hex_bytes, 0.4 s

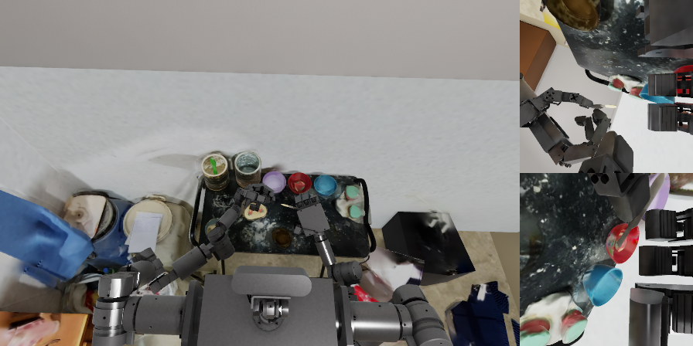R 199 1187 530, 1 83 56, -15 55 -82, 5, tips -60 -82 122, -60 -94 119, -33 -102 109, -6 -90 64. L 59 1191 572, 94 -20 -29, 34 74 58, 30, tips -58 89 123, -59 121 118, -37 148 125, -11 105 32. Camera 1335, 1 86 51, 100 -1 0

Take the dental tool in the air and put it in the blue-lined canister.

7327DC722960896873F87800800800800800800800800800800800800800800800800800800C1B800800800800800800800800800800800800
